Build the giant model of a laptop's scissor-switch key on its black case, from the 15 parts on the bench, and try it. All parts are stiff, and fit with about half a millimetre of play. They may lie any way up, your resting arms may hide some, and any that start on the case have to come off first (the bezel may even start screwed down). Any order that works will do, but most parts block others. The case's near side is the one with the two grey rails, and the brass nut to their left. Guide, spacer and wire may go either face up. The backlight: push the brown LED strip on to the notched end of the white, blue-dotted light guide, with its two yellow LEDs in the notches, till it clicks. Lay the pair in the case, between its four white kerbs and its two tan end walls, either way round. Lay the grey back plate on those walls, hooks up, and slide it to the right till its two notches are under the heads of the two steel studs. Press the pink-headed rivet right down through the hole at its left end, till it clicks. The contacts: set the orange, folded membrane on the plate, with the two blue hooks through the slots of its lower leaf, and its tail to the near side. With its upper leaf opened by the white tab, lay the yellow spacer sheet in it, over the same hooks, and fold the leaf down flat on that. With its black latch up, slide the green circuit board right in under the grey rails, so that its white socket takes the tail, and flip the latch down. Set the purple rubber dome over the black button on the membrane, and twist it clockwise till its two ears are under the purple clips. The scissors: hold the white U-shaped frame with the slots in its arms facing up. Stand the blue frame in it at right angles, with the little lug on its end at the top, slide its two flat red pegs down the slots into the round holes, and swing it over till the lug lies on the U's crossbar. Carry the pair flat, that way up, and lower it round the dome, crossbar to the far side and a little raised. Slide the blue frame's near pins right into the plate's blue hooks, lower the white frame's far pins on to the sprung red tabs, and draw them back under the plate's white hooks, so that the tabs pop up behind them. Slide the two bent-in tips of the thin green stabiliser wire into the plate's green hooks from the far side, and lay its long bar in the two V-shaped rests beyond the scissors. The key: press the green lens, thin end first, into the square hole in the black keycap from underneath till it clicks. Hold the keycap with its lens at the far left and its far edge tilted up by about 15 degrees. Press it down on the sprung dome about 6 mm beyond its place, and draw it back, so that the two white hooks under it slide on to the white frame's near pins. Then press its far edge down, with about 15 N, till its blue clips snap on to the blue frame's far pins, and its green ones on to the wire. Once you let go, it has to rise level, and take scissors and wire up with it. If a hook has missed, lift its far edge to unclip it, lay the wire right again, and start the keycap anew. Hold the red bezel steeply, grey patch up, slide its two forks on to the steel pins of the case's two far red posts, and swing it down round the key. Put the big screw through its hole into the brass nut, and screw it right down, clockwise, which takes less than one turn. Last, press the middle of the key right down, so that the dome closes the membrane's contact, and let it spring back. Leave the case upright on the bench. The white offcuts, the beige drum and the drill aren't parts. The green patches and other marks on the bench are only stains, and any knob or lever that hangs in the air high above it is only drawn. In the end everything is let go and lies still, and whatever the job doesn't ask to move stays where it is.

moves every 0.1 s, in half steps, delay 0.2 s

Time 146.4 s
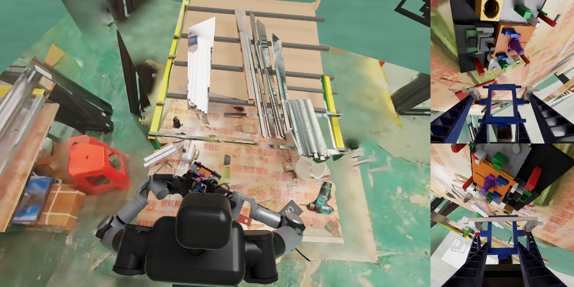C565 R480808332442566549479545413045e585759271 L480814335562574525520454587086e390764270

R508508502 L506494498
R508508504 L506494498
R508508504 L506494498
R508508504 L506494498
R508508502 L506494498
R508508502 L506496498
R508508504 L506496498
R508508504 L506494498
R508508502 L506494498
R508508502 L506496498
R508508504 L506496498
R506504500 L506496498
R502498498 L506496498
R498492496500498500490 L502498498
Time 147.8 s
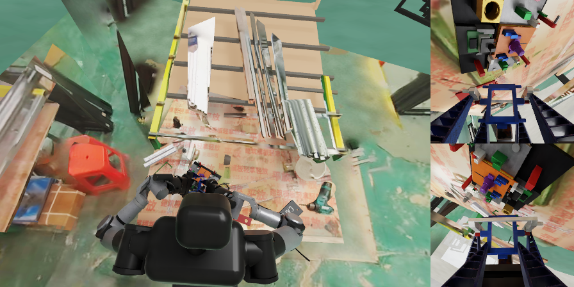C565 R480809332442566548479545413045e585759271 L480814335562574525520454587086e390764269

R490486494 L498500502
R490488496
R492492498
R492494498
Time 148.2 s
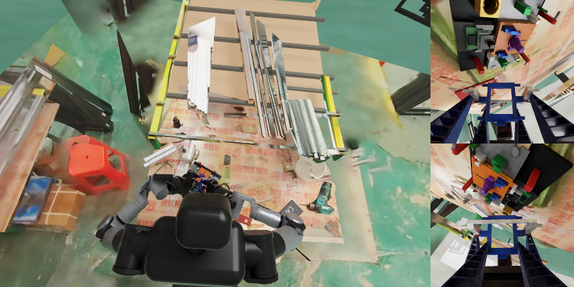C565 R481809332443567548480545413045e585758271 L481813335563574525520454587086e390764269

R492494498
R492494498
R492494498
R492494498
R494494498
R496496500
R504502500
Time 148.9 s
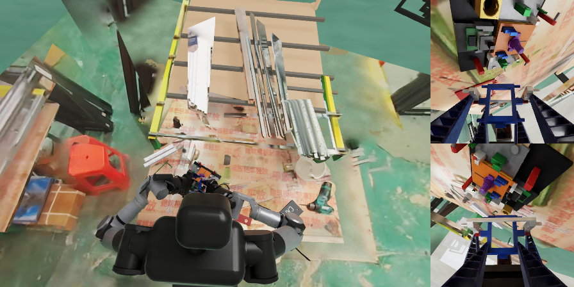C565 R480808332442566548480545413045e585758271 L480813335562574525519454587086e390764269

R508508500
R508508500
R508508502
R514510501
R520512501496504494490
R520512501496504494490
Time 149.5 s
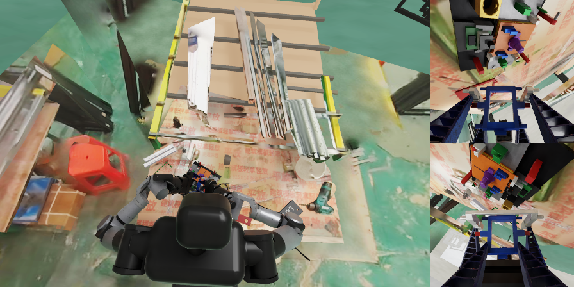C565 R479806331441565548480546413045e585759271 L480813335563574525519454587086e390764270

R510506502
R508506502
R508506502
R508506502
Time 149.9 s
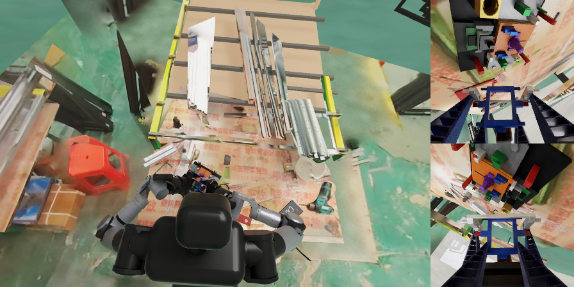C565 R480807331443567548480545413045e585758271 L480813335563574525520454587086e390764270

R508506502
R508504502
R506504502
hold
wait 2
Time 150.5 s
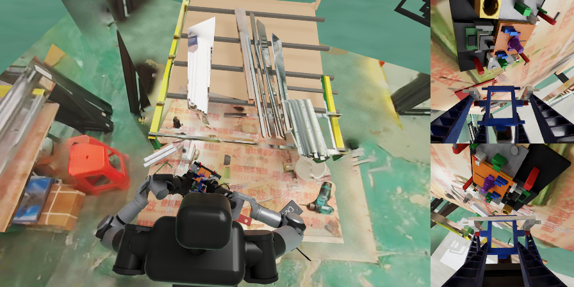C565 R481807331443567548480545413045e586758271 L480813335563574525520454587086e390764270

R500500500502500500490
R498500500
R496500500
R496502502
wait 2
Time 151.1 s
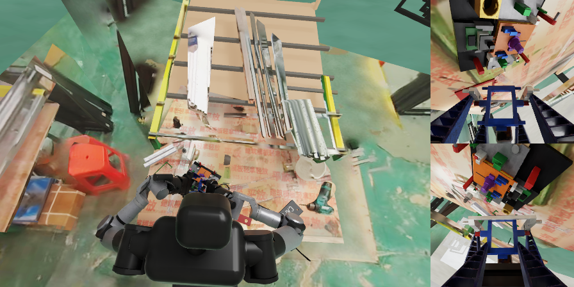C565 R481807332443567548479545413045e585758271 L480813335563574525520454587086e390764270

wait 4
R500500500
R502502500
hold
R504504500
R502504500
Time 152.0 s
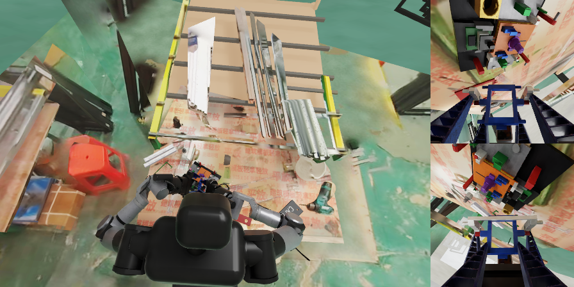C565 R481808332443567548480546413045e585759271 L480813335563574525520454587086e390764270

R502506500
R502506502
R502506502
R502506502
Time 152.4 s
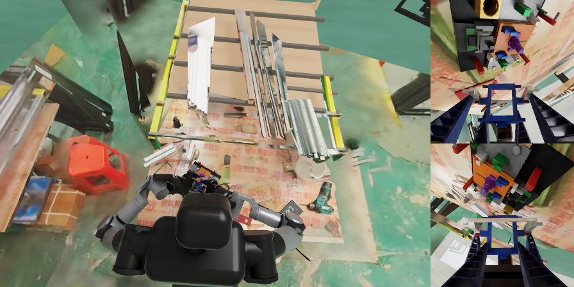C565 R481808332443567548480546413045e585758271 L480813335562574525519454587086e390764269

R502504502
R502504502
R502504502
R500504500
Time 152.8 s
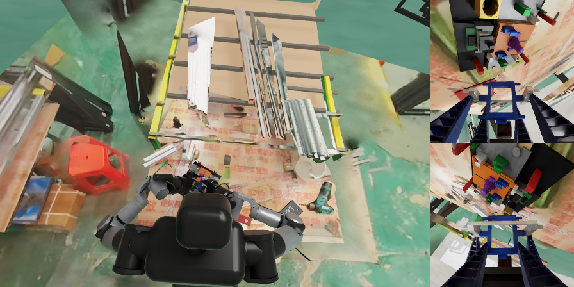C565 R481809332443567548480546413045e585759271 L480813335562574525519454587086e390764269

hold
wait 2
R502500498502494510490
R502500498505488520490
R504500500505488524490
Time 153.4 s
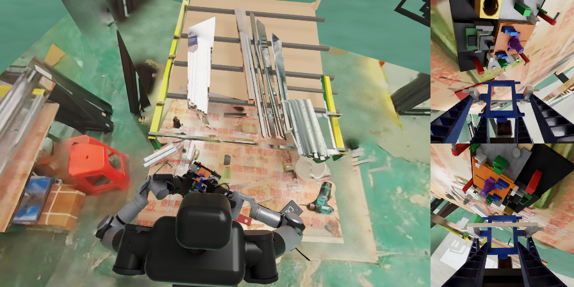C565 R481810333440565548480546413045e586757271 L480813335562574525520454587086e390764269

R504502498505488524490
R504502500505488522490
R504502500505488522490
R506502500505488522490
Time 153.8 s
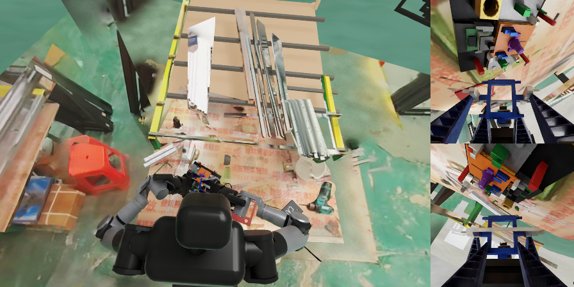C565 R481809332427552545480546413045e591753272 L480813335562574525520454587086e390763269

R506502500505486522490
R504502500505486522490
R504502500507488522490
R504504500507488522490
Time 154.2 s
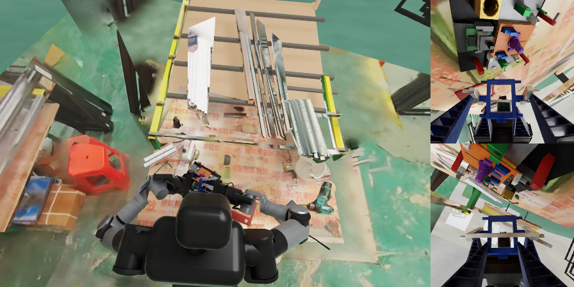C565 R482809332416537539480545413045e591748278 L480813335562574525519454587086e390764269

R504504500505488522490
R504502502503492512490
R502502504
R502502502
